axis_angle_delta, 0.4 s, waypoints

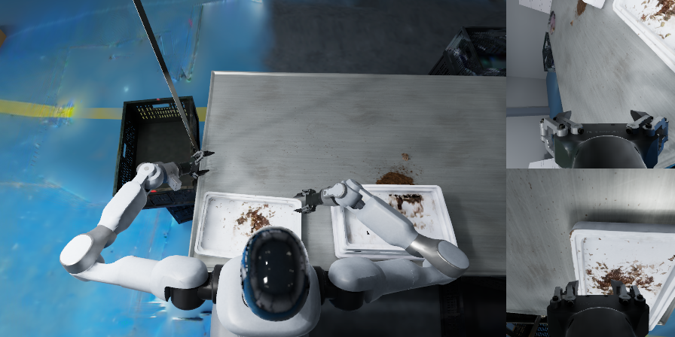R 364 -142 151, 14 54 -83, -99 9 -12, 56. L 539 227 212, 49 -71 -50, -41 32 -86, 101. Camera -88 44 1377, 45 0 -89, 1 -100 0

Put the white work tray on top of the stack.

right position: 5.9 14.8 -4.9; rotation: -0.91 0.42 -0.04 13.6; gripper: 5.7
left position: 0.0 0.0 0.0; gripper: 10.1
